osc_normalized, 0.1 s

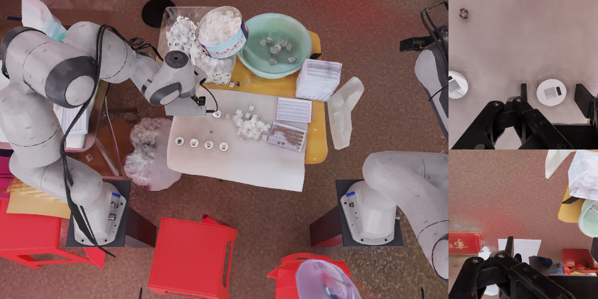R 352 -524 396, 48 2 -88, -3 100 1, 87. L 354 168 18, 1 1 -100, 4 100 1, 58. Camera -265 11 1217, 36 2 -93, 0 -100 -2

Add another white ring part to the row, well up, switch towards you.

[0.000, 0.000, 0.000, 0.000, 0.000, 0.000, -0.99, 0.000, -0.001, 0.005, -0.002, 0.013, 0.000, 0.58]
